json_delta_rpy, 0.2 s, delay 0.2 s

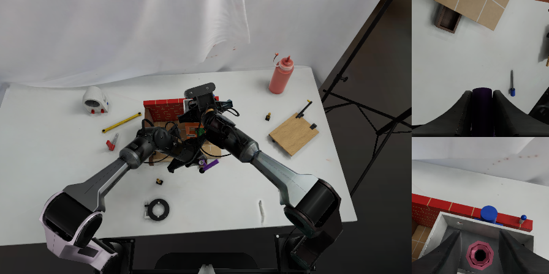R 428 3 261, 75 23 -63, 30 -95 1, 35. L 278 5 165, 3 -55 -84, 47 -73 49, 18. Camera -7 -10 940, 42 0 -91, -3 -100 -1

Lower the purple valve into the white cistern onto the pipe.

{"left": {"position": {"x": 5.9, "y": -0.5, "z": 10.8}, "rotation": {"roll": -1.4, "pitch": -1.1, "yaw": 1.3}, "grip": 0.00}}
